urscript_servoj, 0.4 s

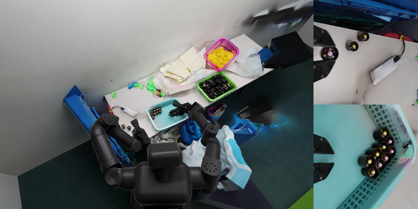R joints -64 -23 80 -39 -32 8 52, 608 -95 41, 15 60 -79, 97 -24 0, 17. L joints 80 151 34 -135 134 -68 79, 399 200 132, 50 35 -79, 57 -82 0, 26. Camera -103 25 1388, 51 0 -86, 1 -100 0
servoj([-1.1142, -0.3963, 1.3949, -0.6883, -0.5580, 0.1417, 0.9104]) # right
rq_move(216) # right
servoj([1.3920, 2.6393, 0.5975, -2.3605, 2.3358, -1.1851, 1.3790]) # left
rq_move(193) # left

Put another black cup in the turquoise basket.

servoj([-1.1145, -0.3955, 1.3953, -0.6871, -0.5580, 0.1406, 0.9122]) # right
servoj([1.3483, 2.7356, 0.6870, -2.2456, 2.5190, -1.0324, 1.2599]) # left
rq_move(218) # left
